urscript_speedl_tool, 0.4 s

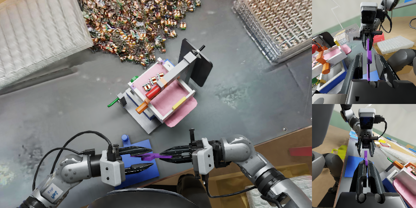R 19 610 53, -99 10 -9, -11 -34 93, 4. L -19 607 49, 97 17 17, 10 34 -94, 27. Camera 718, 0 96 28, 100 0 0

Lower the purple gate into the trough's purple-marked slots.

speedl(in_tool([-0.002, 0.001, 0.001, 0.00, 0.01, 0.00]), a=5) # right
rq_move(194) # right
speedl(in_tool([0.001, -0.001, 0.002, -0.01, 0.01, 0.00]), a=5) # left
rq_move(255) # left
